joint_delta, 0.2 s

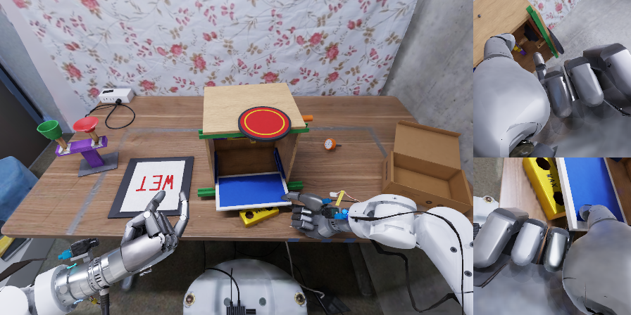R joints -80 -26 5 -127 98 -56 -48, 391 -102 49, 42 91 -9, 8 6 100, 6, tips -51 -156 224, -52 -169 226, -20 -142 134, -1 -145 130, 17 -145 120. L joints 115 45 -9 -119 157 48 42, 298 172 215, 94 -9 34, -18 -95 25, 35, tips -77 146 216, -78 192 217, -35 150 115, -16 152 116, 7 157 113. Camera 42 28 609, 68 1 -74, 0 -100 -1

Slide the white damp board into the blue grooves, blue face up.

R521499490515503501494494t500500500i500500500 L500500500500500500500499t500500500i500500500
